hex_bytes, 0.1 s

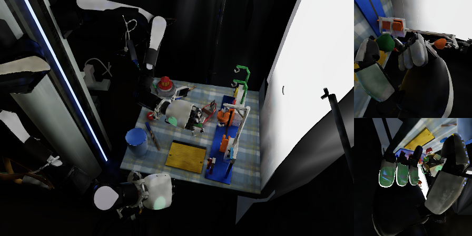R -94 704 300, -16 45 88, -93 -36 1, 47, tips 49 113 70, 59 48 82, 27 85 -4, 45 78 -12, 57 81 -32. L 79 728 507, 42 85 -31, 62 -52 -59, 34, tips 37 -103 73, 40 -46 80, 18 -76 6, 34 -76 -8, 48 -75 -21. Camera 815, 0 79 61, 100 0 0

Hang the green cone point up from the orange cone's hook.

8008008008008008007228008008008008008008008008008008008008008008007FE8388007D48698CECB8800800800800800800800800800800800800800800800
